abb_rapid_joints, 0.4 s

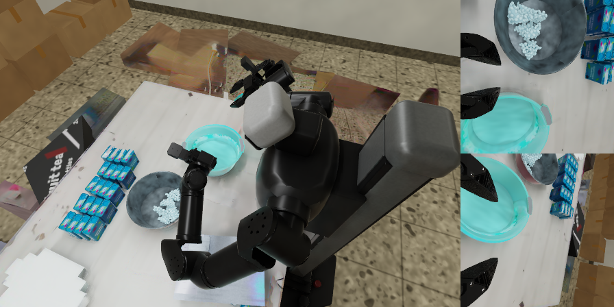R joints 11 -23 -43 -138 24 69 87, 363 -451 330, 70 26 -67, 34 -94 0, 92. L joints -45 23 -65 -111 118 20 84, 399 -69 226, 39 -24 -89, -8 -97 22, 38. Camera 51 429 1182, 19 -55 -81, -94 -33 0
T_ROB_R: MoveAbsJ [11.2,-23.5,-42.7,-137.5,23.8,68.9,87.3], vmax, fine, tool0;
T_ROB_R: g_MoveTo 92.4;
T_ROB_L: MoveAbsJ [-44.8,23.3,-64.9,-111.4,118.1,19.7,84.2], vmax, fine, tool0;
T_ROB_L: g_MoveTo 38.2;

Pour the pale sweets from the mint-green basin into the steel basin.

Stop;
